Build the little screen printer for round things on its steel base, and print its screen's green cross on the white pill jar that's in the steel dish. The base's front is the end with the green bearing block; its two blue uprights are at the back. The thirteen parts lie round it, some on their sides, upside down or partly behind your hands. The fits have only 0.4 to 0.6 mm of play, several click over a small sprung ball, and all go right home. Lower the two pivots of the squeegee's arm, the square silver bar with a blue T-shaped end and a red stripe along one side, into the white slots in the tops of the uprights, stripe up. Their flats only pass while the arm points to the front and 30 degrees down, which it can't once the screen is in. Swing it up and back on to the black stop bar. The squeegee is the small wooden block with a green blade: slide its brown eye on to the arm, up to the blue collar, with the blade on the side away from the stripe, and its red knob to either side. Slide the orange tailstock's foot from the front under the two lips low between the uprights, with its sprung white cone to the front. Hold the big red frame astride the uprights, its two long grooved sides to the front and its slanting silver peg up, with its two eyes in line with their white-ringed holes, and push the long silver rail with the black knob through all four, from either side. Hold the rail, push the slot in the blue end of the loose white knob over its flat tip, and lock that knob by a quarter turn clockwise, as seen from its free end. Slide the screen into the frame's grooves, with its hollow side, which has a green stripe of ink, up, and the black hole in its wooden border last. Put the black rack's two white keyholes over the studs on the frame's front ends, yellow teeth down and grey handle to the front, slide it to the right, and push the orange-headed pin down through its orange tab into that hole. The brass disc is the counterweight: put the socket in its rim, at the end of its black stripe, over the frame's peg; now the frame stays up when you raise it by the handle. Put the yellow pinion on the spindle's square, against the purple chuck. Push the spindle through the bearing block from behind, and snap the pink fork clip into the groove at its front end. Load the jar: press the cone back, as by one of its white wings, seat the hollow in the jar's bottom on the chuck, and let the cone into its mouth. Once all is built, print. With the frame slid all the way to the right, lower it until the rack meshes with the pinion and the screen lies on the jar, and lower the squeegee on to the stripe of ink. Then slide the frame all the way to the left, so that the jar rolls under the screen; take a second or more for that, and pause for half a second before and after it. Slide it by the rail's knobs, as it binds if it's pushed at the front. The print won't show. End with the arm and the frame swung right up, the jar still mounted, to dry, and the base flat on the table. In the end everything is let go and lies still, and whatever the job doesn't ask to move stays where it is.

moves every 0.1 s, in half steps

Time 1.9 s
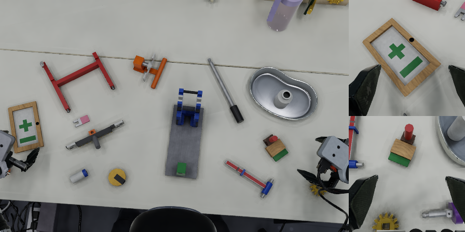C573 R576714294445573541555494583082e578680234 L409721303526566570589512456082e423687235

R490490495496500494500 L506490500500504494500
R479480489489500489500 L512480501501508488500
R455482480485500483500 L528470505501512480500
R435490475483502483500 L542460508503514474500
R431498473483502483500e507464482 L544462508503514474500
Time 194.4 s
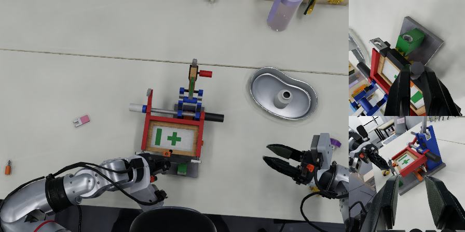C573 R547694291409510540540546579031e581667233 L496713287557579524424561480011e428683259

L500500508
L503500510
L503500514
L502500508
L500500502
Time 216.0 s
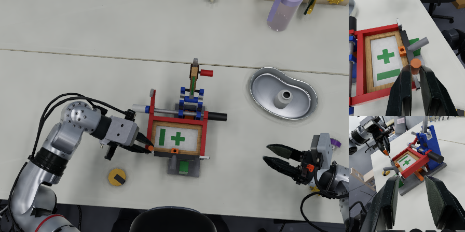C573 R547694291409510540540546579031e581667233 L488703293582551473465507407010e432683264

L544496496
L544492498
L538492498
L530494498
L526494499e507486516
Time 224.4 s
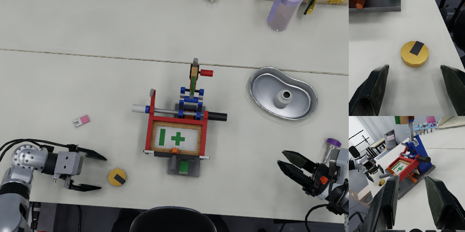C573 R555695289417502556549551571031e580671225 L458724283587547488486502401062e423682251

hold
hold
hold
hold
L512508497500496500500
L524514495500492500500
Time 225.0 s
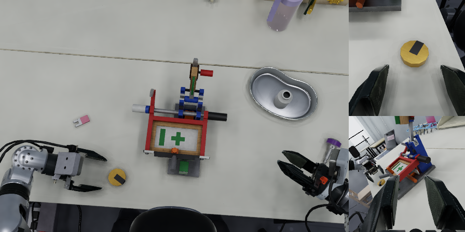C573 R555695289417502556549551571031e580671225 L459725283588547490487502401062e423682250

L534520492498492502500
L536524490498494504500
L530520492
L522516495
L516512497
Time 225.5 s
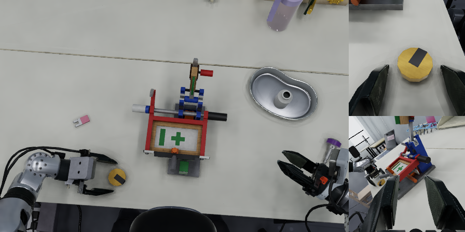C573 R555695289417502556549551571031e580671225 L465728282588548493492501400062e423682249

L514510497
L512506497
L510506497
L508504498
L506504498
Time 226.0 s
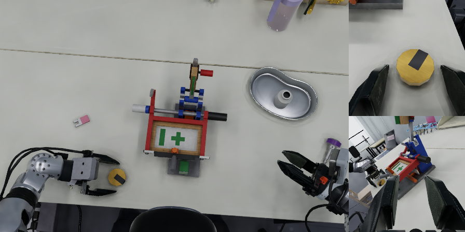C573 R555695289417502556549551571031e580671225 L466729281587548493492501400062e423682249

L506502498500502500460
L504502498500502500460
L504504500500500500460
L502502500500500500460
L502502500500500500460
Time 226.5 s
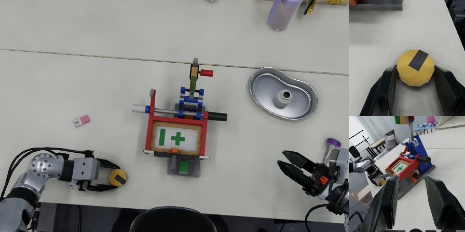C573 R555695289417502556549551571031e580671225 L466729281588547493492501400041e423682249

L502502500500500500460
L500494500
L500486500
L500464498
L500444500
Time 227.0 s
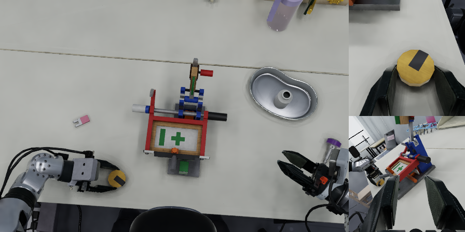C573 R555695289417502556549551571031e580671225 L466727280586550492491499400041e422680248

L504452504
L506470506502500494490
L504486506
L500488506
L500488508
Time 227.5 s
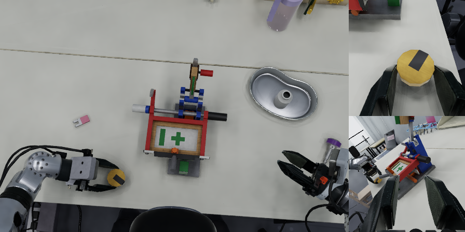C573 R555695289417502556549551571031e580671225 L466723281587549492491499400041e421677248

L500488508
L500490506
L500494504
hold
hold
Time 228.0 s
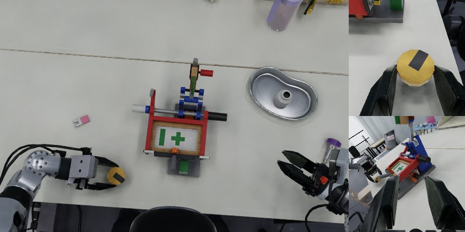C573 R555695289417502556549551571031e580671225 L466722281588548493492501400041e421676248

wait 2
R494494500500498494500 L500494500504502506490
R490486501497494488500 L500490502509502512490
R468490504497488476500 L502486504517506523490
R450494509496486468500 L506484506523510529490
R432508509496484464492 L508482510530512531490
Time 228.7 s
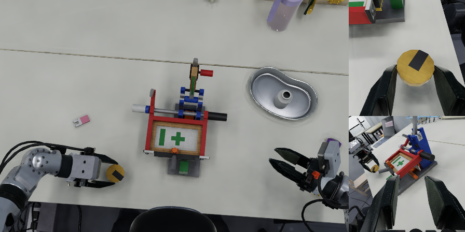C573 R549693290415517550552545573030e581665227 L466718283580560496487511401041e420669247

R426516508496484462492 L511484513532512530490
R424522508496484462488 L509488516532512530490
R424530506494484460491 L509488516533512528490
R424536506492484460488 L509490518535514526490
R428548502488486461492 L509488520537514526490
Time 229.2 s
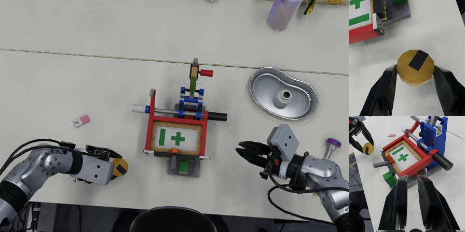C573 R531694294417540540552528581010e580661236 L469714286567574506474531409041e420662247

R432562495482488459488 L507488522539514524490
R438570493480488457491 L505488522539514524490
R446572495484486455500 L507488524539516522490
R454574498486486455500 L507488526541516522490
R478558495488492467500 L505488526541516520490
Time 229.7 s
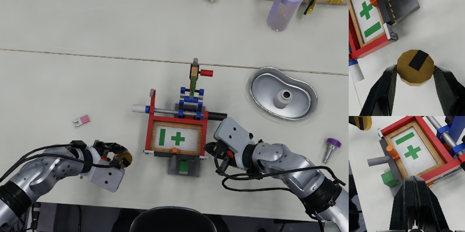C573 R515704295427563526548519586000e577672251 L471711290556580521457549424041e420659247

R500536496491500480500 L505488526541518520490
R510518497496504492500 L507486526541520518490
R502504500 L507486526543520516490
L507486526543520514490
L507486528543522514490
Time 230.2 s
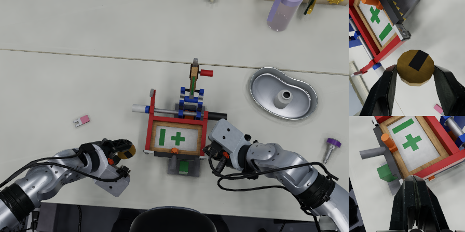C573 R516708295432568526550518585000e575673254 L473708295552578535441562448041e420658247

L507486528541522514490
L509484526541524514490
L511484523541526512490
L511484525541528512490
L513484525541528512490
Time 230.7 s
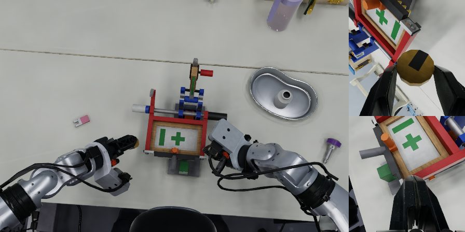C573 R516708295432568526550519584000e575673254 L475705298553572546428566479041e420659247

L511484525541528512490
L509484526539528510490
L509484526539530510490
L511484525537530510490
L511484525537532512490
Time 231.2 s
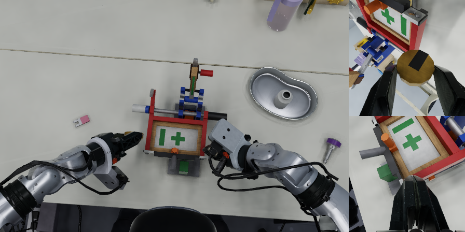C573 R516708295432568525550519585000e575673254 L478702302559563550422562513041e420661249

L509484524537532512490
L507486524535532512490
L509486524533532512490
L511484523533534512490
L507486522531534514490
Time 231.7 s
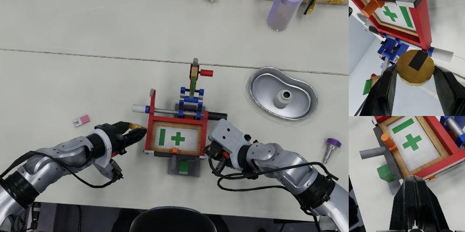C573 R516708295432568525550519585000e575673254 L481699306566557548425548546041e421664252

L507488522531534514490
L507490522529534515490
L507490522529534517490
L505490522527534517490
L505494520525534519490
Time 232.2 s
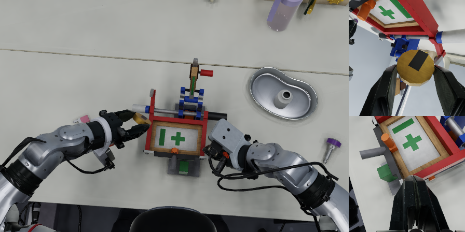C573 R516708295432568525550519585000e575673254 L483696309573556540438529572041e423665257

L505496522523534519490
L505496522523534521490
L503496522523534523490
L503496520521534523490
L505496520519534525490
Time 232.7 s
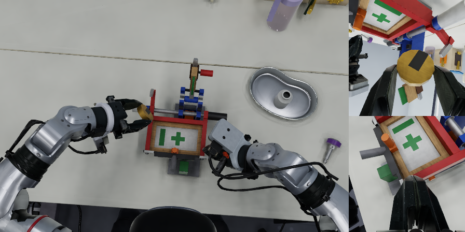C573 R516708295432568525550519585000e575673254 L485694312574561528457510590041e427664264

L505498520519534525490
L503500520519534527490
L501504518517534527490
L497516514512532531490
L495522514510530534490
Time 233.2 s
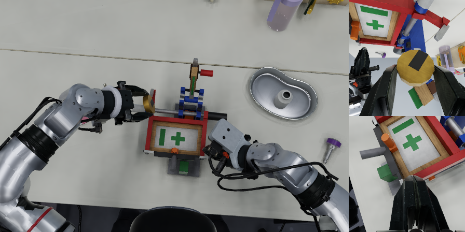C573 R516708295432568525550519585000e575673254 L487691316567572519482491598041e433652269

L497522512510530534490
L495520514510528534490
L491516516512528535490
L491514518512528537490
L489510517509518528490
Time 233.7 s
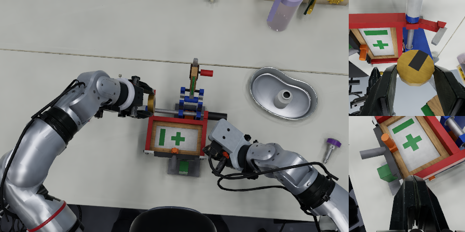C573 R516708295432568525550519585000e575673254 L488694317551585510507484598041e442643274

L489506513507508514490
L491500510506502506490
L497496510506502504490
L497496510506502504490
L497496510506502504490
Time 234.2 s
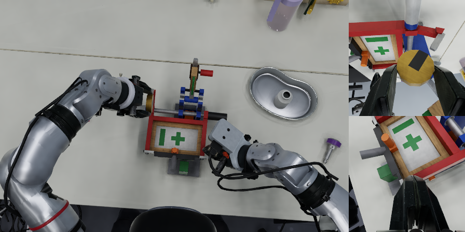C573 R516708295432568525550519585000e575673254 L487695318549587510509484598041e444642274

L498496508504502504490
L500496504
hold
hold
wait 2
R498506500
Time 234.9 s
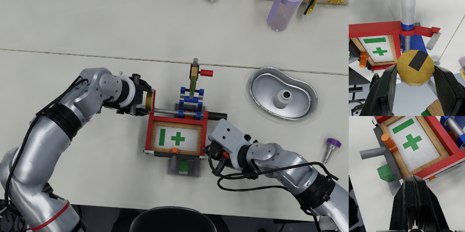C573 R516708295432568525550519585000e575674254 L487695318548587511510482598041e445642275

R498512500500498500500
R500516502 L500502504
R502518502 L498502508502498502490
R502514500 L499506510e518488503
R502512500 L498510508e520488505
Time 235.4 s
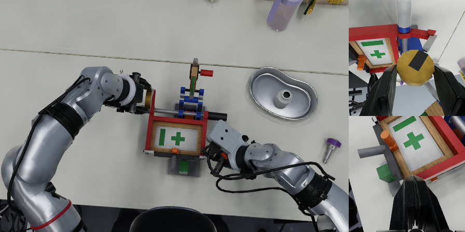C573 R515710295431568524549519585000e575675254 L487695320546588512511481598041e446641275

R504508502 L500508508
R504506500 L496508506
R504506500 L500506506
R504506500 L500510504
R504506500 L500510506
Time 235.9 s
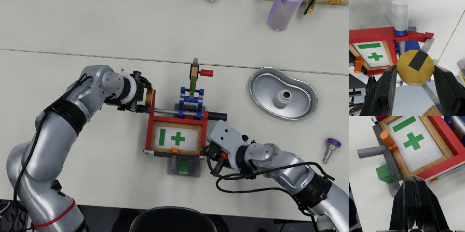C573 R515710295430567525549519585000e575675254 L487696321546588512511481598041e448641276

R504506500 L500510506e512500507
R504506500 L500508506e512498505
R504506500 L498504504
R504506500
R504504500
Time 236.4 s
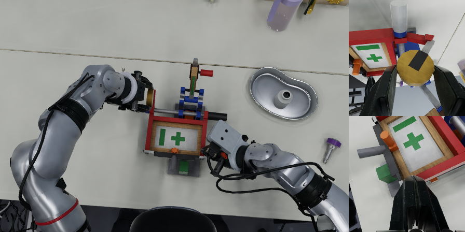C573 R515710295430567525548519585000e575675254 L487698321546588511511481598041e450641277

R504504500
R504504498
R502504498
R502504500
R502504500
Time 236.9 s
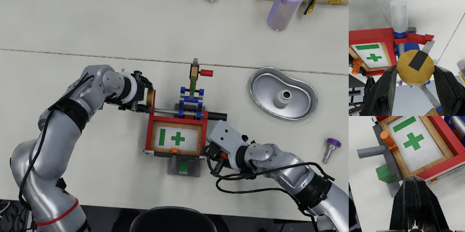C573 R515710295430567525548519585000e575675254 L487698321547588512510482598041e450641277

R502504500
R502504498
R502504498
R502504498
R502504498 L498504504
R504504500 L496510508
R502504500 L497516512
R502504500 L497516514
R502504498 L497512510
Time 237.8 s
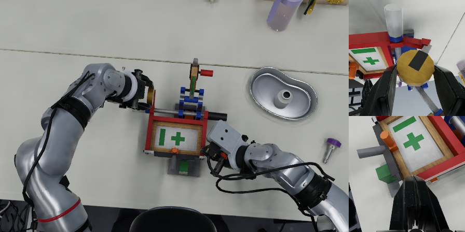C573 R515710295430567525548519585000e575675254 L487700323547588512511481598041e451642278

R502504498 L496510508
R502504498 L498510508
R502504498 L496510508
R504504500 L494512508498496502490
R502504500 L494508506
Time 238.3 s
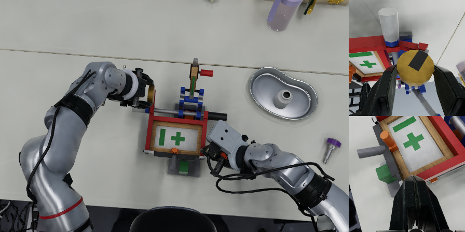C573 R515710295430567525548519585000e575675254 L487701325547588511511481598041e452644279

R502504498 L496506504
R502504498 L496504502
R502504498 L496504502
R502504500 L498502500
R502504500 L500500500500500498490
